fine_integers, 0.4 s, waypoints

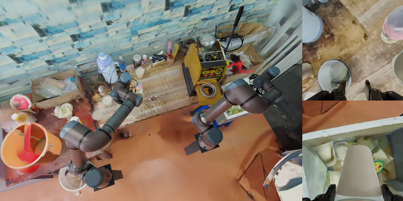R 277 -992 99, 0 1 -100, 19 98 1, 81. L 581 96 157, 13 16 -98, -61 -76 -21, 36. Camera -83 74 1511, 36 -12 -93, -32 -95 0
27697,-99235,9946,-2955,-31251,-130,8070,58119,9574,15723,-27756,9736,-1003,3642

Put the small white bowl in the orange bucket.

27661,-99297,10007,-2965,-31234,-116,6160,58957,10995,12526,-27626,8924,15,3632
